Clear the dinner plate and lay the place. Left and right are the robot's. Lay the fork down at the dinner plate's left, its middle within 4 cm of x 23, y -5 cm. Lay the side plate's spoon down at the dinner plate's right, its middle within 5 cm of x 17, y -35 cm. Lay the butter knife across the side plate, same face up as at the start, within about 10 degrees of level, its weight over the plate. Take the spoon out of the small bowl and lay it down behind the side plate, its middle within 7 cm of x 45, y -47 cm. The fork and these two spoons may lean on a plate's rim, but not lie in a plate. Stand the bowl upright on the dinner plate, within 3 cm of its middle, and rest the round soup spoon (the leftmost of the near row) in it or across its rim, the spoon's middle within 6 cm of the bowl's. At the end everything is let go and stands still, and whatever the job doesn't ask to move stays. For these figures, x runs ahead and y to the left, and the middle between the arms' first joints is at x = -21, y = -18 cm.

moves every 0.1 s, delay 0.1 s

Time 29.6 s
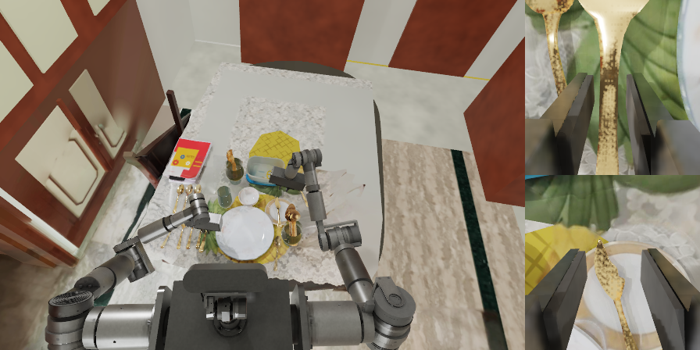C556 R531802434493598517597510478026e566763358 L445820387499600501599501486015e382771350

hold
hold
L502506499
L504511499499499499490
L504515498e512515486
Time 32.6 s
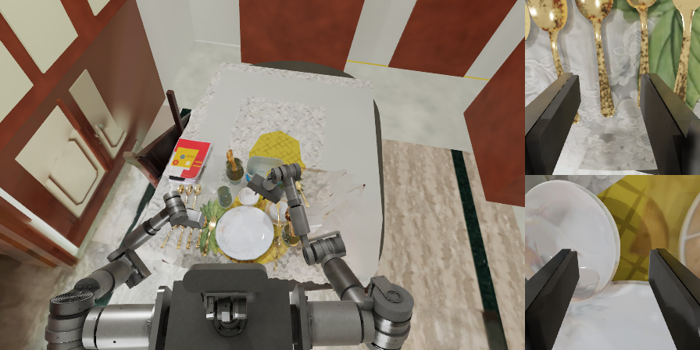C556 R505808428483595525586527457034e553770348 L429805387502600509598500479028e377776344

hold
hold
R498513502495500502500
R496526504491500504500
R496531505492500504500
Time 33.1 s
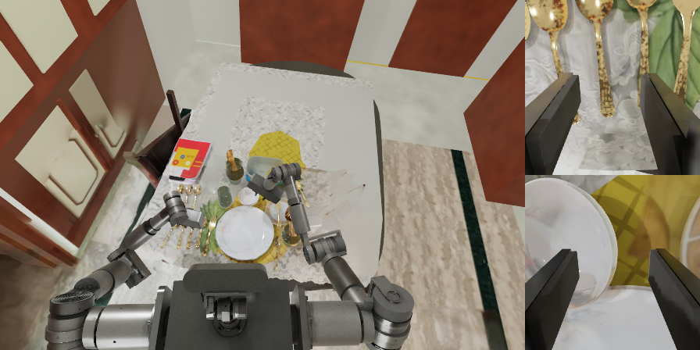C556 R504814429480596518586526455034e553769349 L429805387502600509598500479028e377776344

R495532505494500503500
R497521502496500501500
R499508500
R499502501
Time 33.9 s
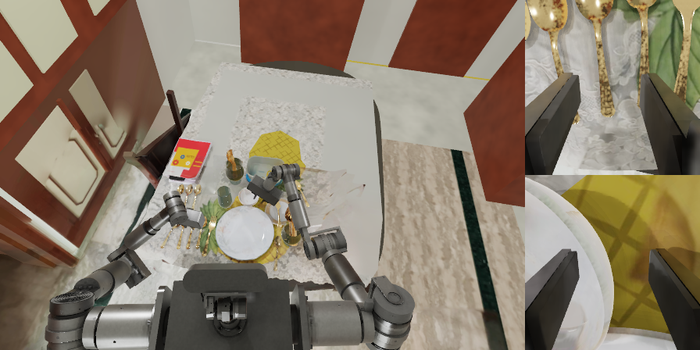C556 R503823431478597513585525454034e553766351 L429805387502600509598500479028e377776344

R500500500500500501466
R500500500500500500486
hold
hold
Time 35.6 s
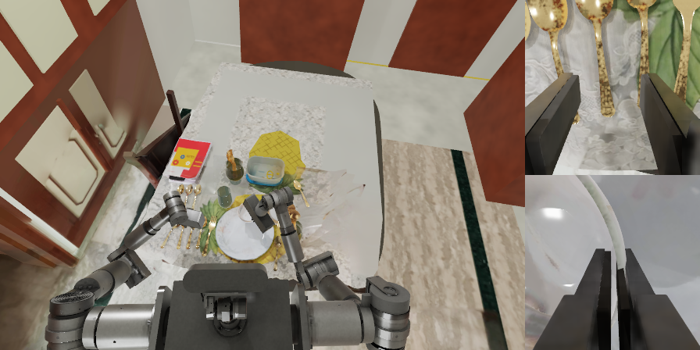C556 R496811393485596523554527420002e548784327 L429805387502600509598500479028e377776344

R491511463500505500498e507514480
R494510477e515510495
R502506493
R501502499
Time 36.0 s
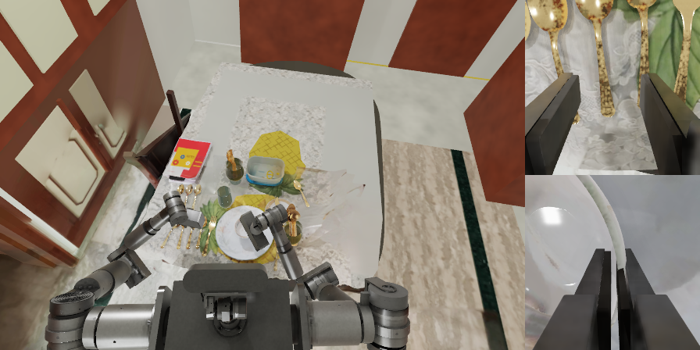C556 R494815382486596523550527418002e549789319 L429805387502600509598500479028e377776344

hold
hold
R500504499
R500509498
R500513497
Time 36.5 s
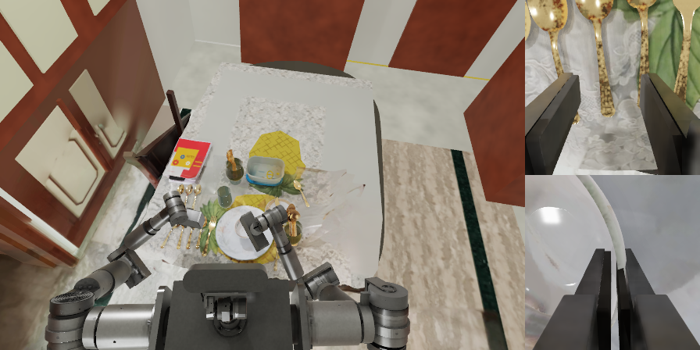C556 R494816382486596524550528418002e550790319 L429805387502600509598500479028e377776344

R500515496499501500498e514504504
R500511497e515502509
R503506501
R502502501500500499516
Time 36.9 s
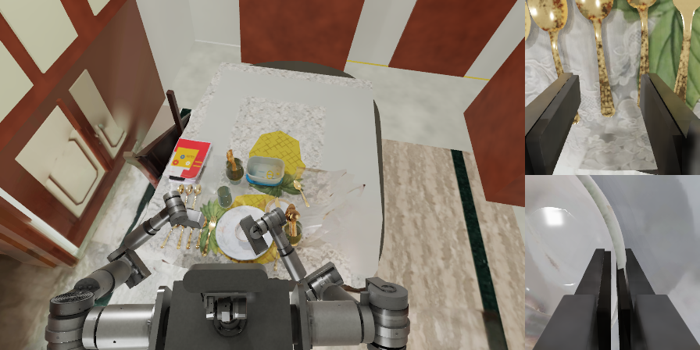C556 R494821380486596523550526417002e554791319 L429805387502600509598500479028e377776344

R500500500500500500516
R500499500500500500506e506499507
Re506499507
R501500502
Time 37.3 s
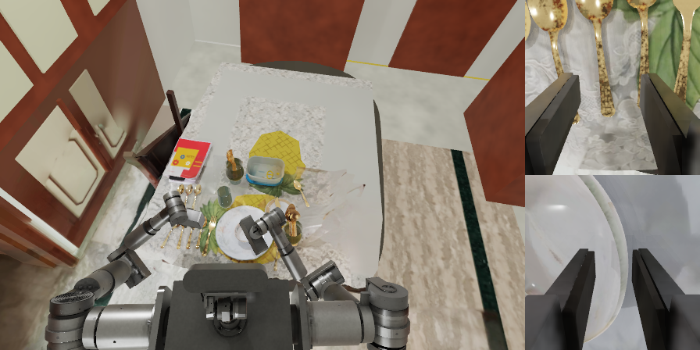C556 R494821380486596523550527417017e555791320 L429805387502600509598500479028e377776344

hold
hold
hold
hold
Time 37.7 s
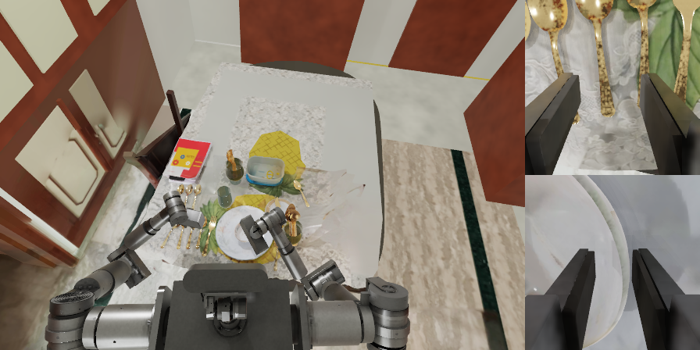C556 R494821380486596523550527417017e555791321 L429805387502600509598500479028e376776344

hold
hold
R502490497 L493501501502503499500
R503480495 L486501502504505498500
R515471485501495498511 L469504505508508498500
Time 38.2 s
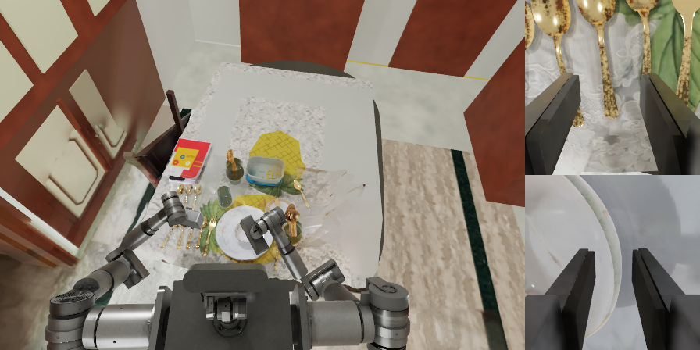C556 R495818379487597522550525417017e556790322 L427804388504599512597499474028e370777342

R527466473501490496511e516498514 L456507507511512497500
R541476466503485493526e530504510 L454514504507508498500
R553488462504481489523 L457519503503503499500
R554496466503482489527 L471516502
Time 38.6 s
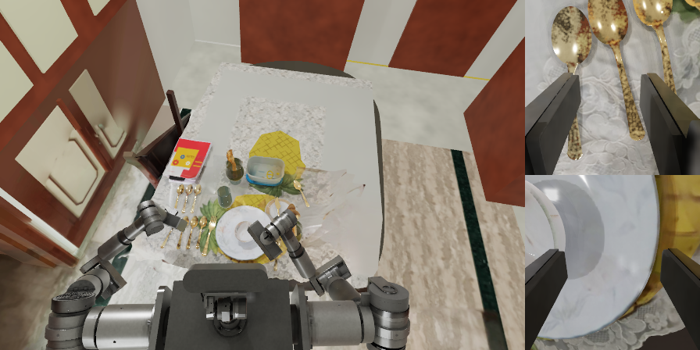C556 R511807364493597523570521431051e564791326 L411808391511597523592499462028e353778333

R550498472503482490521 L482512500
R536500482503488493513 L493506500
R522501491502493495508 L498502500
R510500496500496498500
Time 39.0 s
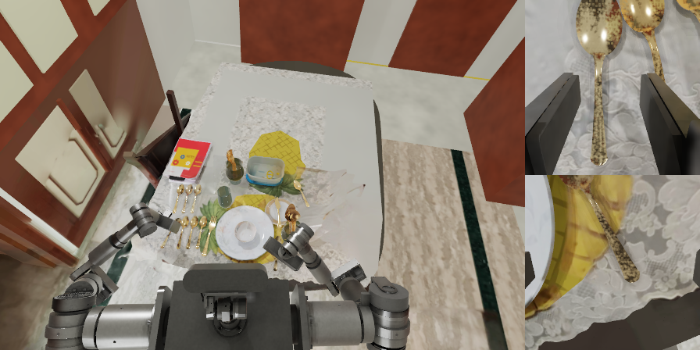C556 R527807356499597525584514447079e576793326 L407811391511597523592499462028e348778329

R503500500
hold
hold
hold
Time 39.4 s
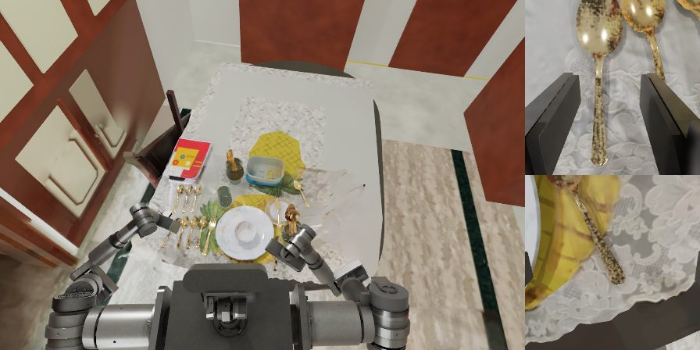C556 R528807355499597525584514448079e578793326 L407811391511597523592499462028e347779328

L497513502501501501500
L494526503
L493534501
L494536500499501501500
L497524499
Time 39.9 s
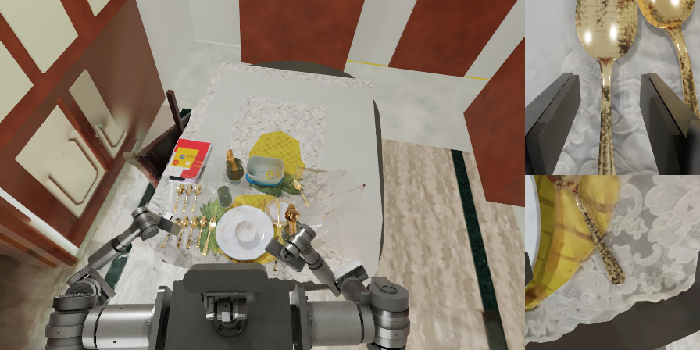C556 R528807355499597525584514448079e578793326 L405823393510596524592500460028e346781324

L498511498
L500503499
hold
hold
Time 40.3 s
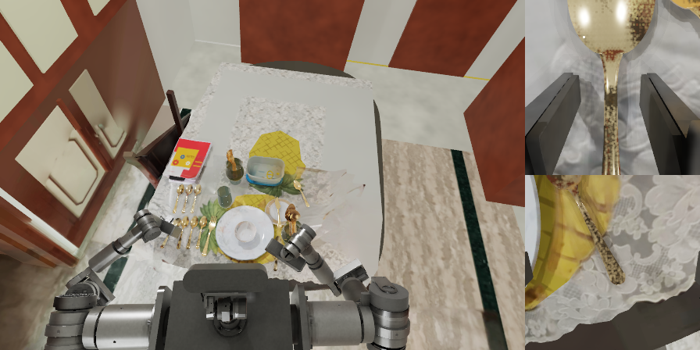C556 R528807355499597525584514448079e578793326 L405826392510597523592500460028e345781322

hold
L500500500500500500472
L500500500500500500472
L500500500500500500491
L500500500500500500492
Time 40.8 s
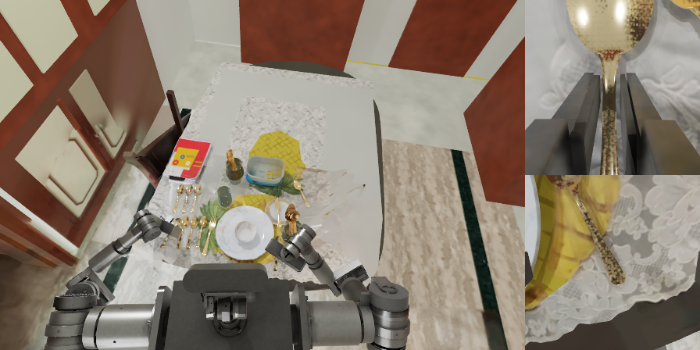C556 R528807355499597525584514448079e578793326 L405826392510597523592500460009e345781323

L500500500500500500492
L500491500
L500482500
L506467500
L512455500499500500492
L532463500497500501492
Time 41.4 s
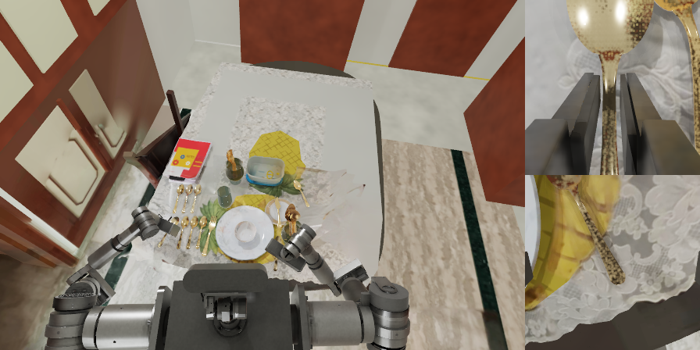C556 R528807355499597525584514448079e578793326 L405815390508597521592501460009e350779329

L549474499496500502492
L564483495494501502492
L569489494493501502492
L571491494493501502492e575496521
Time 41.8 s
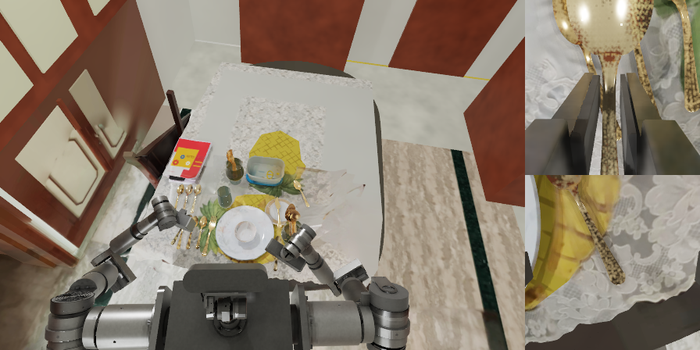C556 R528807355499597525584514448079e578793326 L428808389504599512592501461009e371776342

L570491492493501502492e576492516
L572491491493501501492
L571491492493501503492
L569493492493501503492
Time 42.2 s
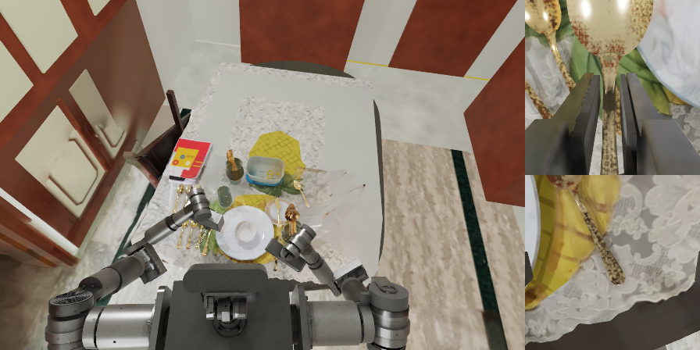C556 R528807355499597525584514448079e578793326 L456806386499600500592501461009e399770349

L570492491493501502492
L560498491494501502492
L551504493496501502492e533467510
L534507495e515474511
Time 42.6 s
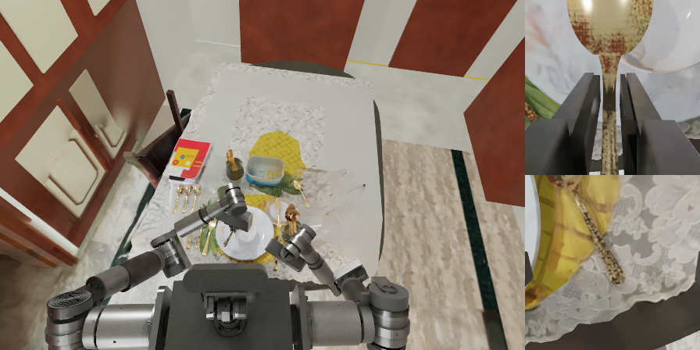C556 R528807355499597525584514448079e578793326 L483806382498600491591498459009e419760353

L515507501
L506504501
hold
hold
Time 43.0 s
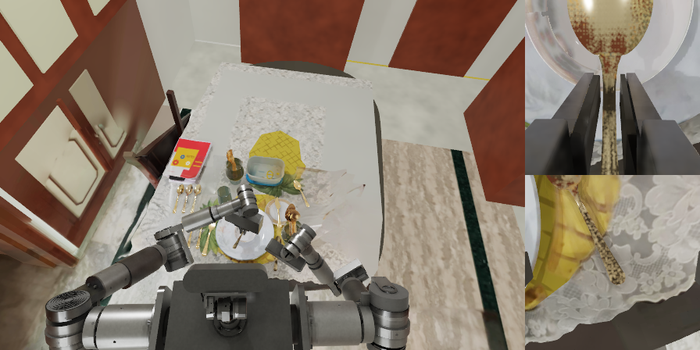C556 R528807355499597525584514448079e578793326 L486808383496600491591500459009e422754355

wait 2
L499508500
L499517500
L498522500
L498523500
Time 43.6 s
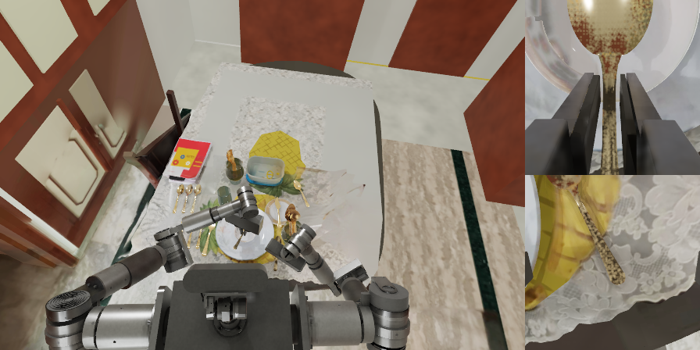C556 R528807355499597525584514448079e578793326 L487813383497600492592500460009e421756355

L499516500499501500492
L499508499e502508493
L499503500500500500514e503507493
L501501498500500499511
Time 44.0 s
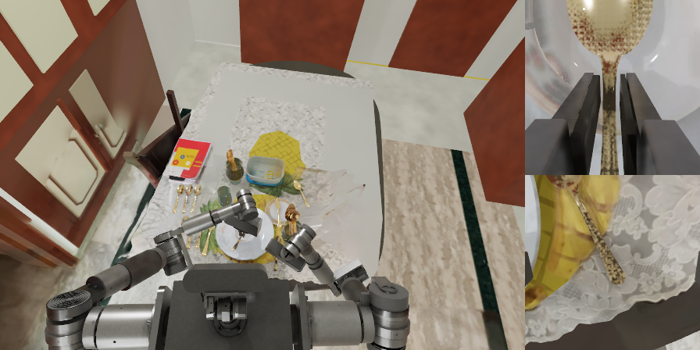C556 R528807355499597525584514448079e578793326 L485818384496600491592500460017e421758353

hold
hold
hold
hold
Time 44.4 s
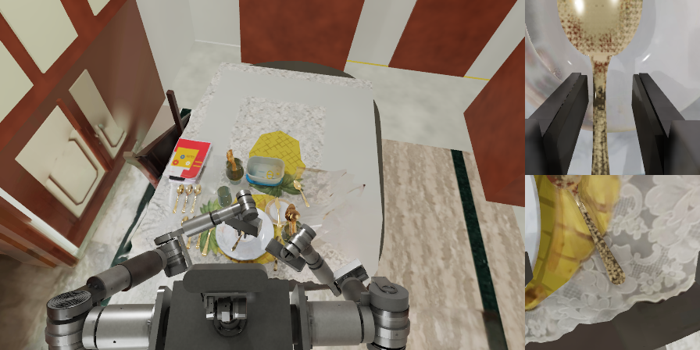C556 R528807355499597525584514448079e578793326 L486818384497600491591500459021e421759353

L500490502
L501480503
L486472504503497499512
L471467503505494498512
L451476499509490497527
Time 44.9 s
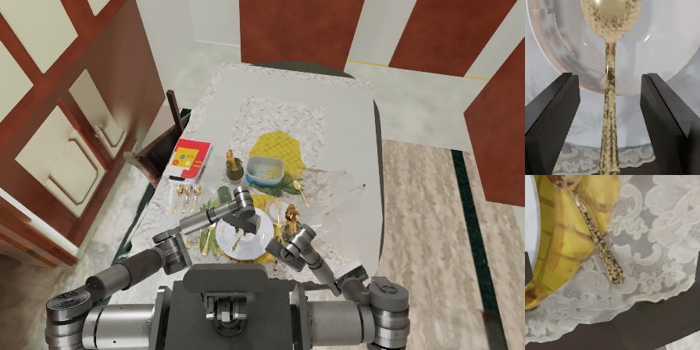C556 R528807355499597525584514448079e578793326 L480806384498600495593500462032e415761353

L436485496511487496523
L436493494510488496524
L440494494510489497518
L458498495506492499511
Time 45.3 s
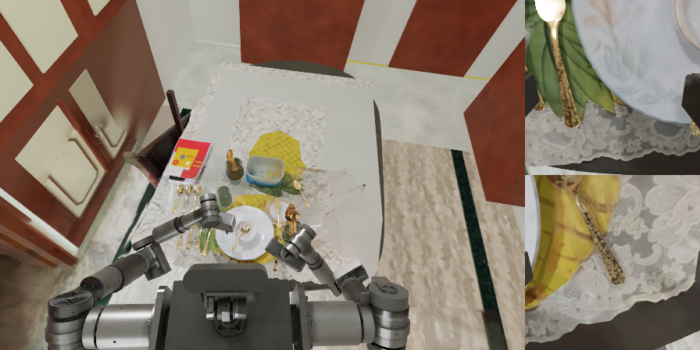C556 R528807355499597525584514448079e578793326 L455800382503599511598499480074e397770350

L476499496503496500507e486513489
L489499498e497508493
L498501498
L500500500
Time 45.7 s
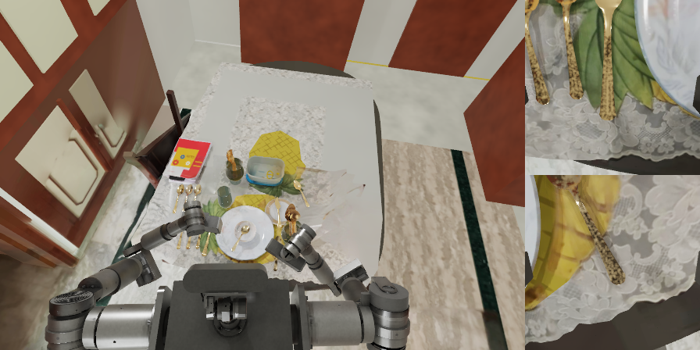C556 R528807355499597525584514448079e578793326 L448801381501599514599501485080e390774347

hold
hold
hold
hold
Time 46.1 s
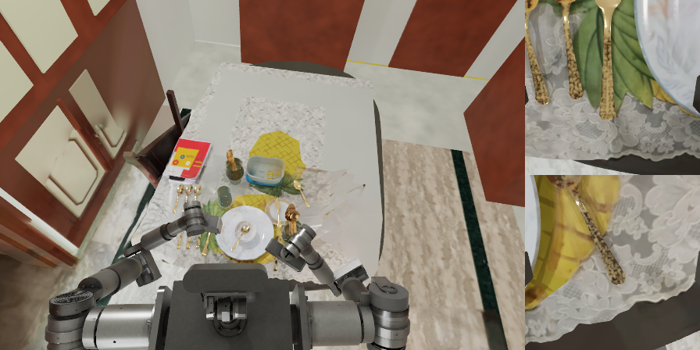C556 R528807355499597525584514448079e578793326 L448801381501599514599501485080e390774347

hold
hold
hold
hold
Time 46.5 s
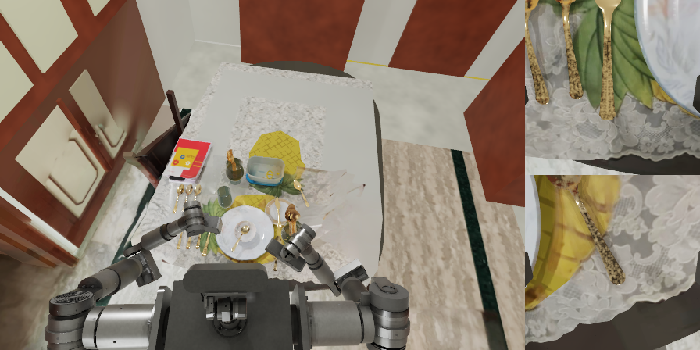C556 R528807355499597525584514448079e578793326 L448801381501599514599501485080e390774347

hold
hold
hold
hold
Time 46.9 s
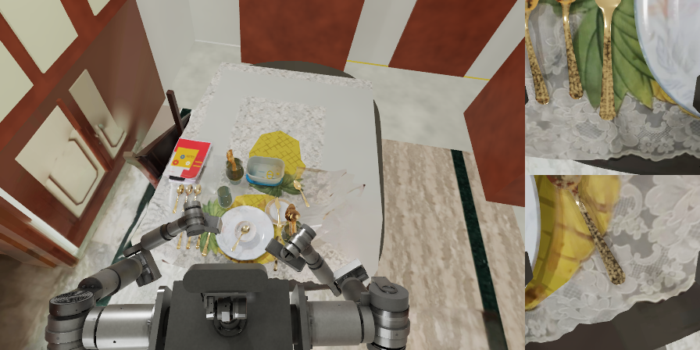C556 R528807355499597525584514448079e578793326 L448800381501599514599501485080e390774347

done
